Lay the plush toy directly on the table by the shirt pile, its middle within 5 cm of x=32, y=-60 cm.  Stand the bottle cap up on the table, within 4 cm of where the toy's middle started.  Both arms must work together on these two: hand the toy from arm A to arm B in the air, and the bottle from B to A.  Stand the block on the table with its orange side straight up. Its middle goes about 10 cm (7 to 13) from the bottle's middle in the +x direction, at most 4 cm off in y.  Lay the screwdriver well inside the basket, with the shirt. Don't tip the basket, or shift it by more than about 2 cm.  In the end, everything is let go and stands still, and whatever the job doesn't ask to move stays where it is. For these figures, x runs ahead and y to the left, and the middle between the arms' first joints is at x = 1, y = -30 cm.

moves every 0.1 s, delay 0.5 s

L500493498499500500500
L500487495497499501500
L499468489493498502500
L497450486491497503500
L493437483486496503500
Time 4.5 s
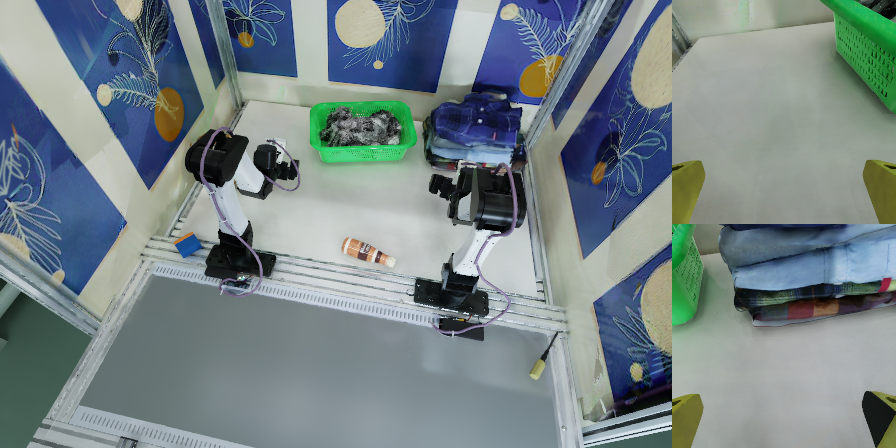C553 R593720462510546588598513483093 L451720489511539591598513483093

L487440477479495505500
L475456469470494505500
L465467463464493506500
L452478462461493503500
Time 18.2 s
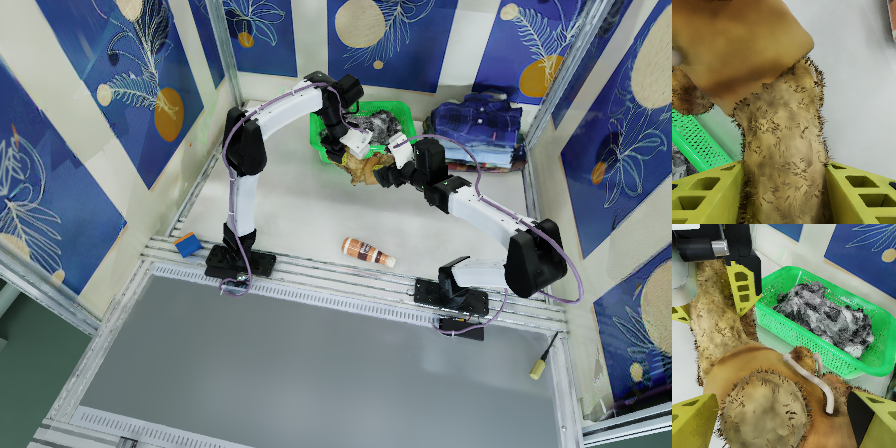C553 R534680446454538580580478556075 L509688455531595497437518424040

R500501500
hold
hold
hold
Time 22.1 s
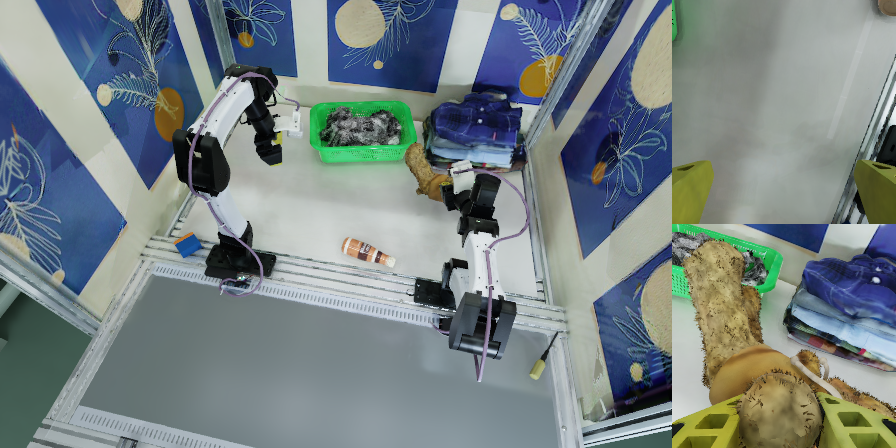C553 R588694434499535594597476510032 L453682450527596500520494402082

R485517500501490500490 L440522462486447509500
R488508502503492498490 L442522461487447509500
R490501503504493498490 L445523461488447508500
R491501502503493498490 L446525461489446508500
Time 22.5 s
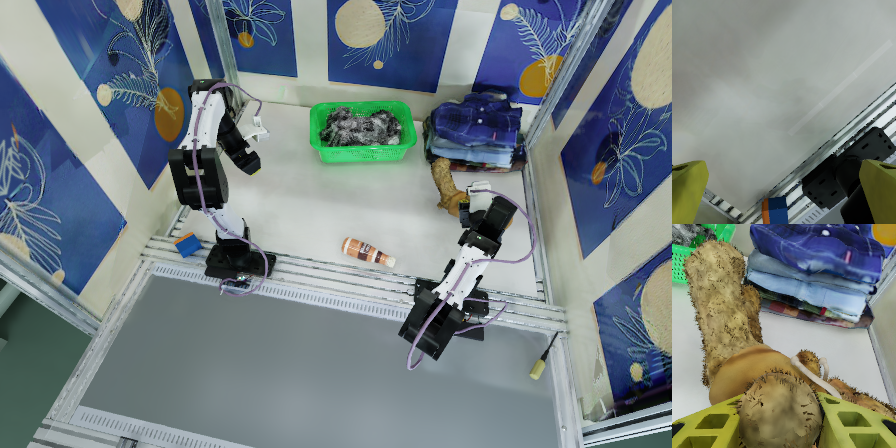C553 R598705426510537592597477499032 L430688443521598503569488429090

R491501501503494499490 L448527461491447508500
R491501501502494499490 L449528460492447508500
R491501501502494499490 L453529461493449508500
R491500501502494499490 L456529462493452508500
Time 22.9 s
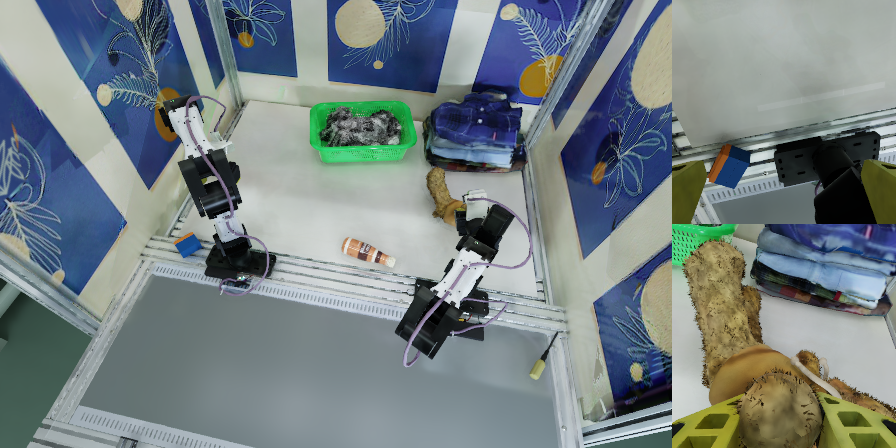C553 R596709426507538592598478502032 L412695431514599500597486481091

R492500501502495499490 L465524471494463506500
R494500501501496500490 L473520478495473504500
R497500501 L482513488496485502500
L490509493497491501500
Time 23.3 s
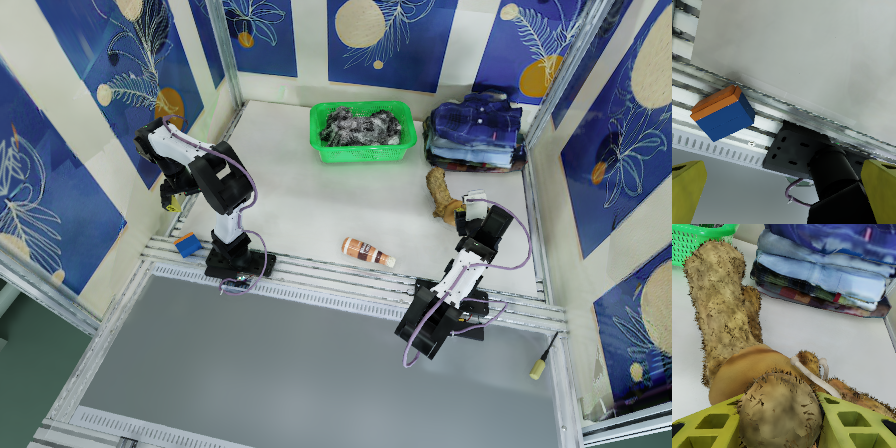C553 R596709426506537593597478502032 L399703419511599499594490532091

L494506495497496500500
L497505495497497500500
R501502500 L498505495496497499500
L498505495496497499500
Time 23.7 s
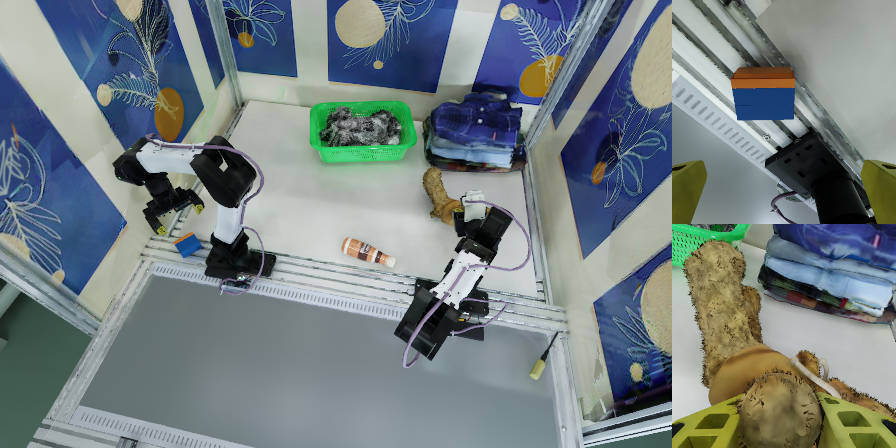C553 R594709426502535593597477506032 L389709410506600500574496567091

L498504495497498499500
L499503496
L500501498
hold
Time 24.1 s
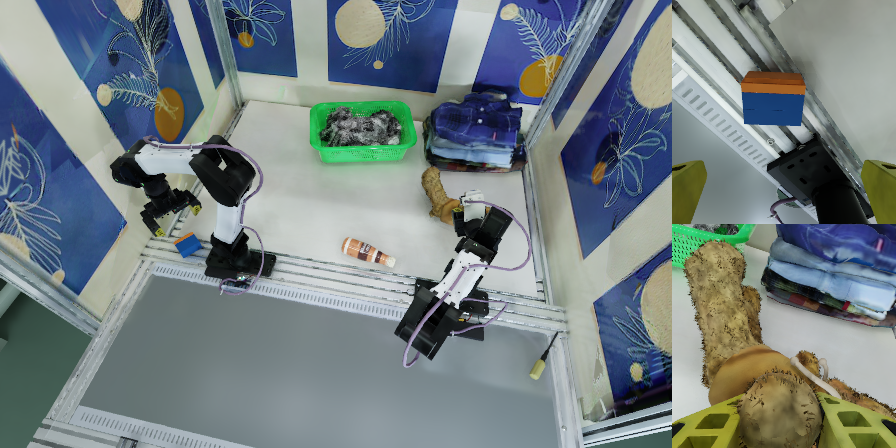C553 R594709426502536593597477507032 L388710410504600500573497568091

hold
hold
hold
R501500499500500500535
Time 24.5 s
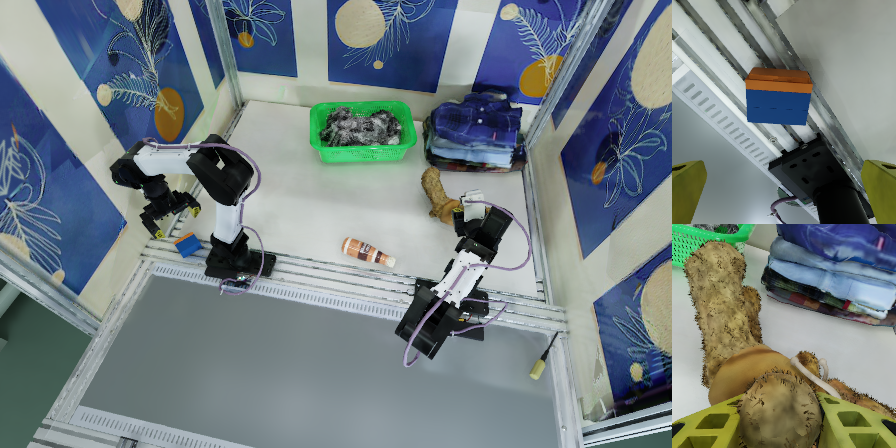C553 R594709426502536593597477507032 L388711409505600497572498570091

R501500499500500500535
R500500499500500500530
R499502499
R499503499
R499503499
R499503499
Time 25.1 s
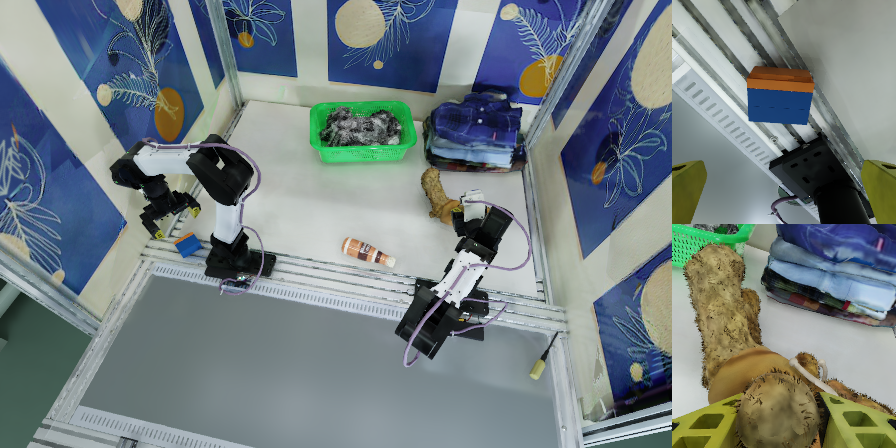C553 R594709426502535594597477507051 L388711409505600497572499570091

R499496498
R498490497
R494473495497499502500
R491457495496499502500
R477452494490495504500
R464461493484491507500
R449483490476486509500
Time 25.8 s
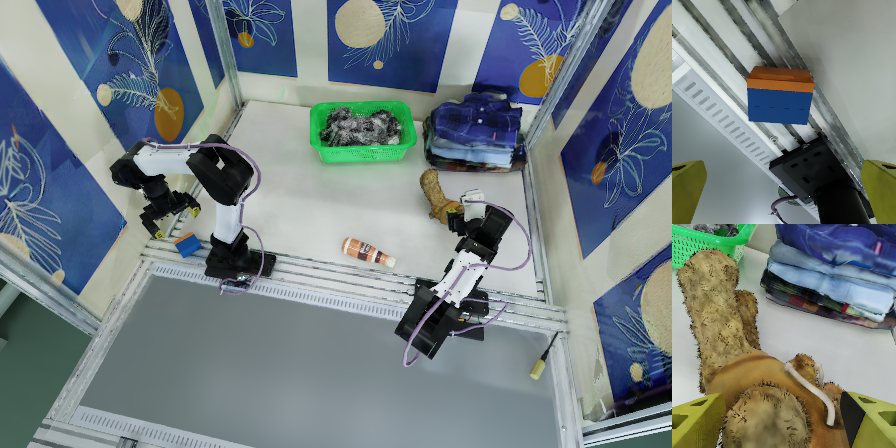C553 R594709426502535594597477507067 L388711409505600497572498570091

R445500487470485510500
R441513481466482507511
R441515477466481503511
R443518472467480498515
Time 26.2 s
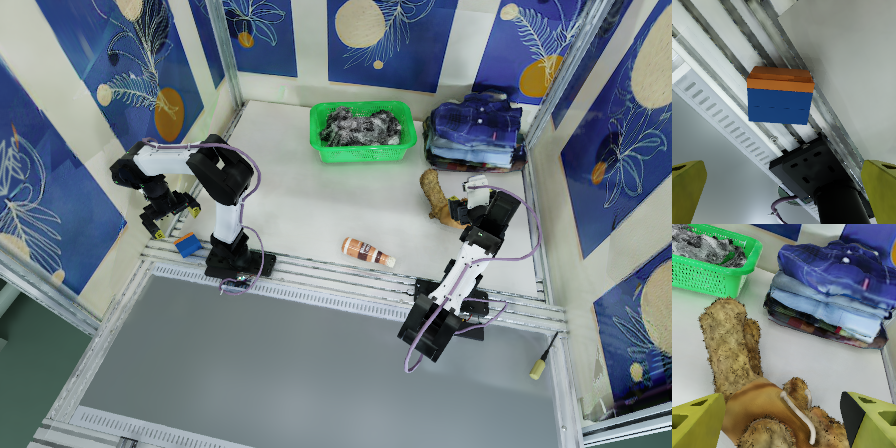C553 R587689427493535594596475516067 L388711409505600497572498570091

R444519468468479494509
R448521464470479488510
R451523463472479484506
R457528462475481477500
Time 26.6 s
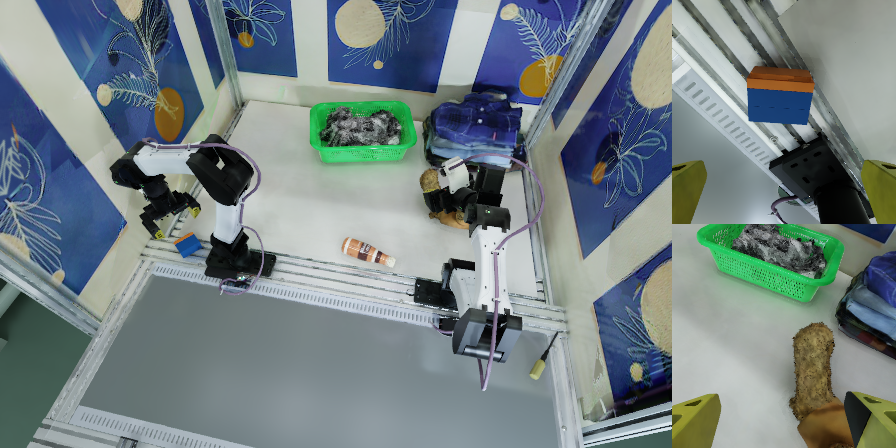C553 R564685423464555575586489549077 L388711409505600497572498570091

R462531464478483472500
R472533469483487469500
R481533476488491468500
R495526485494497473500
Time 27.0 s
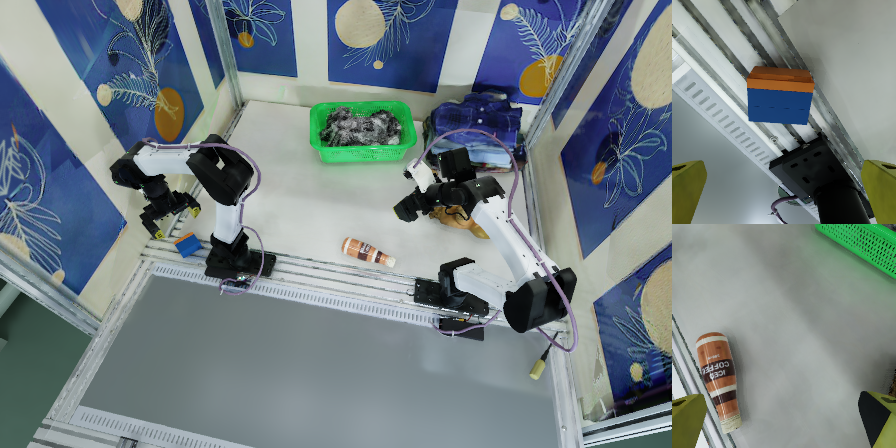C553 R541690413448576539563502578091 L388711409505600497572498570091

R502518492498500478500
R510509498501503485500
R512504500501503489500
R513501500501503491500
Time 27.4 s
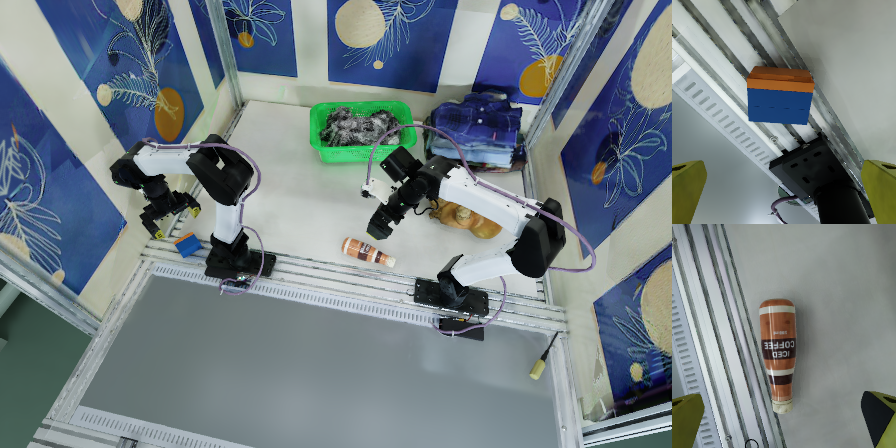C553 R526699402462592511543507590092 L388711409505600497572498570091

R512501499501503492500
R511501499500503492500
R511502499500503493500
R510502499500502494500
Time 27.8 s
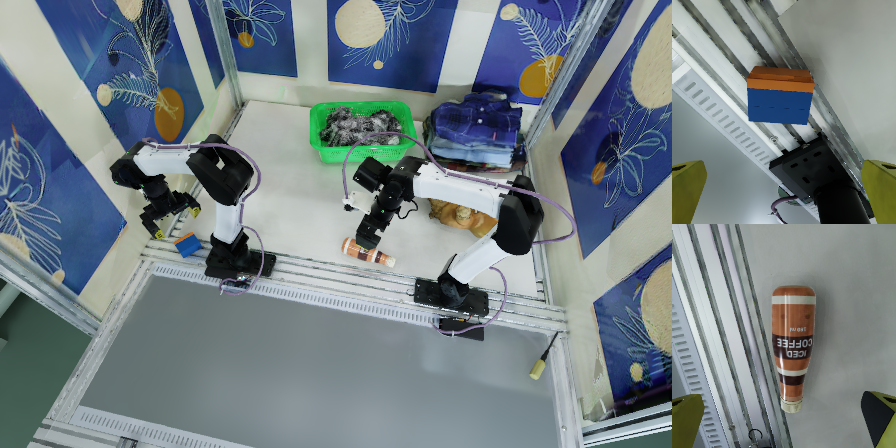C553 R522704400476597507539503592092 L388711409505600497572498570091

R508502499500501496500
R504501499
hold
hold
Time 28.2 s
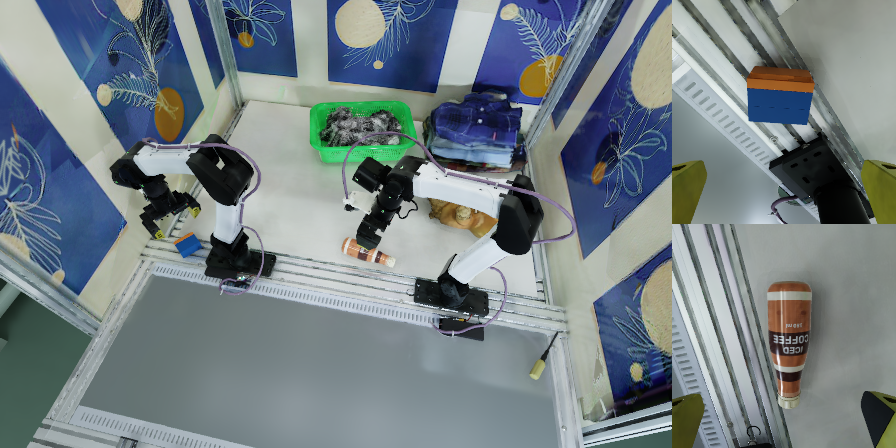C553 R523704400479598508540502591092 L388711409505600497572498570091

hold
hold
L498505501
L497510502500502500500
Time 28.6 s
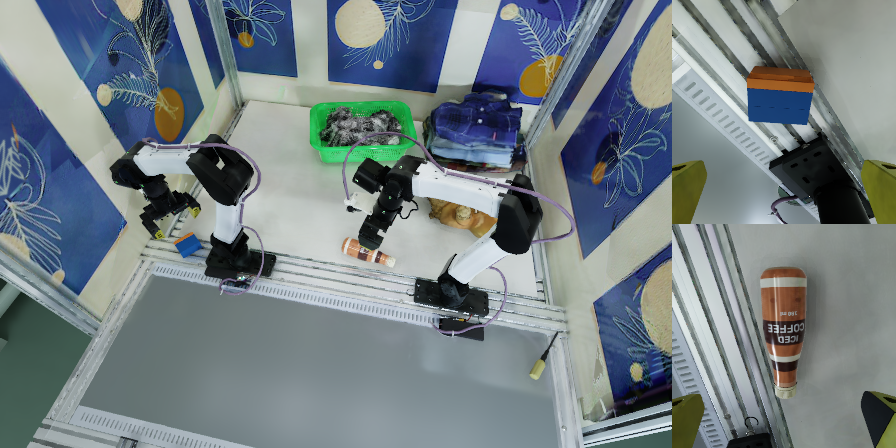C553 R525705399483598508542500591092 L388711409505600497572498570091

L492523504500504500500
L488534506500506501500
L484540508501508502500
L483537510502508504500
L482528509502507506500
L485524508502506506500
